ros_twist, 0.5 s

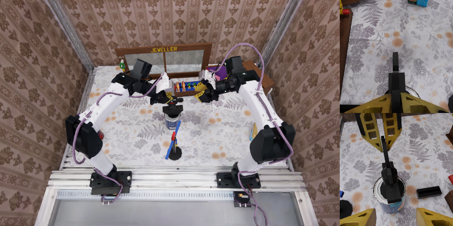R 316 -108 284, 10 86 -49, 99 -12 -1, 33. L 312 12 258, 6 -78 -62, -100 -6 -2, 6. Camera -172 -22 947, 50 4 -86, 2 -100 -4

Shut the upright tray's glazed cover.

right_twist: {linear: {x: 0.000, y: 0.000, z: 0.000}, angular: {x: 0.00, y: 0.00, z: 0.00}}
right_gripper: {position: 0.034}
left_twist: {linear: {x: 0.007, y: -0.003, z: 0.016}, angular: {x: -0.05, y: -0.04, z: 0.00}}
left_gripper: {position: 0.040}
